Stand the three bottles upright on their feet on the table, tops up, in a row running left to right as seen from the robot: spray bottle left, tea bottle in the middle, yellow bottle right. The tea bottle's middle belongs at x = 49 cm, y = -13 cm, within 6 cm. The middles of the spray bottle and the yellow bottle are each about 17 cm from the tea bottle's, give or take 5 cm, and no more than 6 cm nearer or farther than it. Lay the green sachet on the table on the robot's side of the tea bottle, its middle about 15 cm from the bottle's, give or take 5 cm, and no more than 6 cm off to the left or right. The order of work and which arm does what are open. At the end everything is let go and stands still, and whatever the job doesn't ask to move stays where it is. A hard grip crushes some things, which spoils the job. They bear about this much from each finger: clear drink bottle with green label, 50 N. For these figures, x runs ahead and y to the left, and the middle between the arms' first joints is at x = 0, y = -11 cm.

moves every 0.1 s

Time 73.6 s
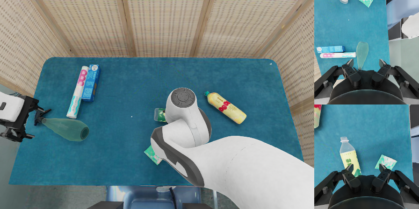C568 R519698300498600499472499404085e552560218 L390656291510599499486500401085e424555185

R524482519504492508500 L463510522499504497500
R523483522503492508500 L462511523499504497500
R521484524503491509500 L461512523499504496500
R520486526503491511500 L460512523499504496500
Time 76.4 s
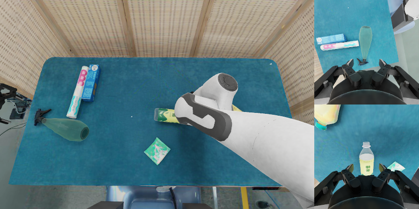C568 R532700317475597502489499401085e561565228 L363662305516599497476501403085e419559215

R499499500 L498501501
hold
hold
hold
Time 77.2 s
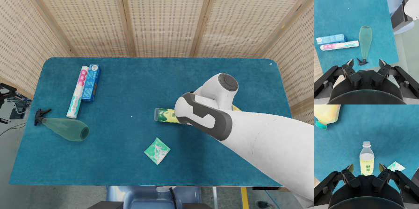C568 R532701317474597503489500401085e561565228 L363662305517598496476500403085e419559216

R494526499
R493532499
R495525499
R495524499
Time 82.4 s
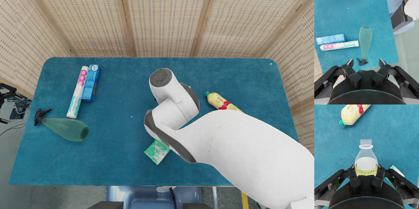C568 R519695317524597502508500400061e547565228 L363662305517598496476500403085e419560216

R492470495502492474490
R490471496502492474490
R489474497503492474490
R488478498503493475490
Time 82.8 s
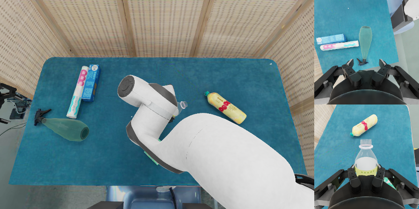C568 R516687315549587510518501402061e541566227 L363662305517598496476500403085e419560216

R487483499504493475490
R487486499504493475490
R486488499504493474490
R486490499505494475490
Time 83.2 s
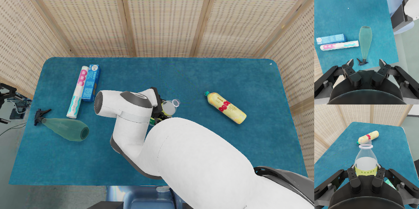C568 R511683315568570520527501404061e533569229 L363662305517598496476500403085e419560216

R486492499505494476490
R487494499505495477490
R489496499505496479490
R490497499505496480490
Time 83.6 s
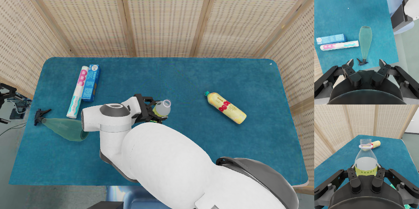C568 R507683315580551530535501406061e525575232 L363662305517598496476500403085e419560216

R492499499505497482490
R494499499505497483490
R496500499504498486490
R497501499503499488490
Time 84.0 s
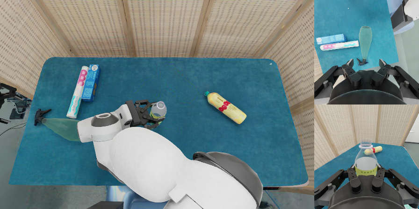C568 R504685314585537538540501409061e518580235 L363662305517598496476500403085e419560216

R499499500502500491490
R500498500502501492490
R501498500502501493490
R501499499502501493490
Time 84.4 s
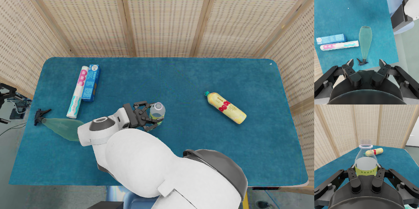C568 R503687315586531540542501409061e515584236 L363662305517598496476500403085e419560216

R502498498501501495490
R502496497500502496490
R502493498500502497490
R503491498500503497490
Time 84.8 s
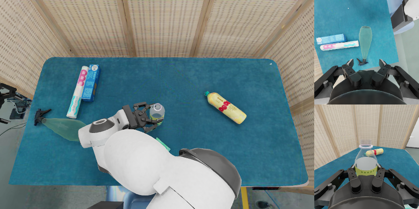C568 R502688315587528542543501410061e513586236 L363662305517598496476500403085e419560216

R503490498500503498490
R503491498500503498490
R503492497499502498490
R503492497499502498490
R503492497499502498490
R503492497499502498490
R503492497499502498490
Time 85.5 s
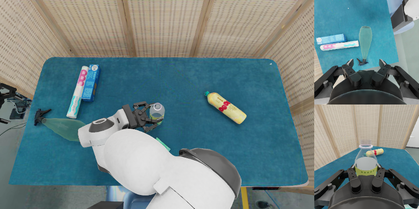C568 R502688315587528541543501410061e513586236 L363662305517598496476500403085e419560216

R503492497499502498490
R503493497499502498490
R502495497
R501497497
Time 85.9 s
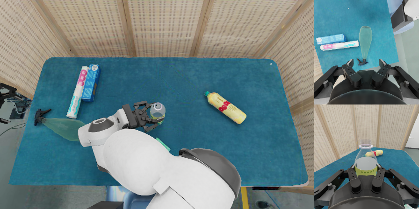C568 R503687315588526541542501409061e513586236 L363662305517598496476500403085e419560216

R500498497
R500498497
R500499497
R500499497
R500499498
R500499498
R500499498
R500500498
R500500497
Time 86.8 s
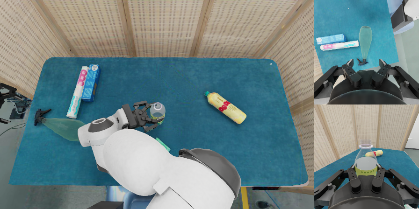C568 R503686315588526541542501409061e513586236 L363662305517598496476500403085e419560216

R500500497
R500500497
R500503497
R500506497
R500507498
R500510498
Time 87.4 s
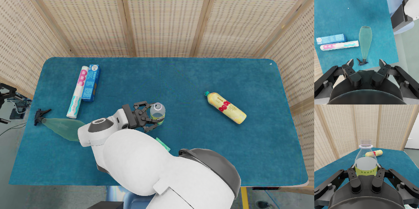C568 R503686315588526540542500409061e513586236 L363662305517598496476500403085e419560216

R500512499
R500513499
R499514499
R499515500
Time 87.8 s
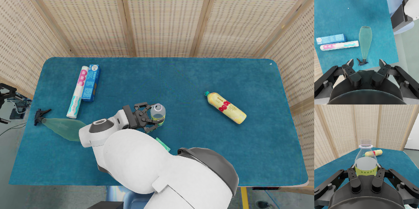C568 R504688314588525540542499409061e513587237 L363662305517598496476500403085e419560216

R499514501
R498514501
R498515501
R498514501
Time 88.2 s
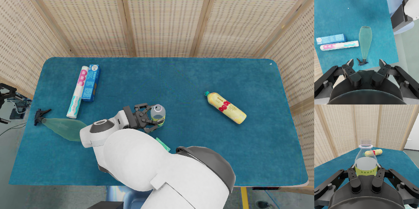C568 R504691314588525540541498409061e512588238 L363662305517598496476500403085e419560216

R498515501
R498516501
R499516501
R500500500500500500490
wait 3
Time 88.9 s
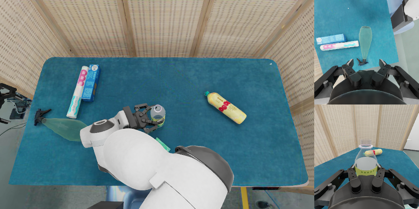C568 R503691314588525539541497409061e512589238 L363662305517598496476500403085e419560216

R500500500500500500524
R500500500500500500524
R500500500500500500524
R500500500500500500519
